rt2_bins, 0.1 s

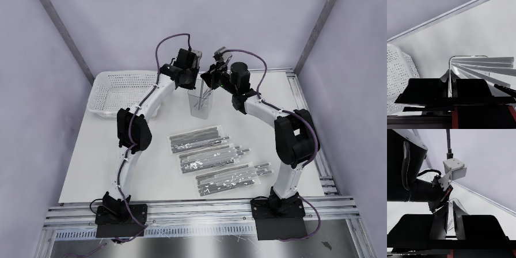R 494 -45 259, 75 66 -8, 65 -75 -10, 8. L 523 10 169, 65 -26 -72, -38 -93 0, 2. Camera -186 -9 937, 52 2 -85, -3 -100 -4

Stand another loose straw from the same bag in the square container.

0 128 128 128 128 128 128 255 128 128 128 128 128 128 255
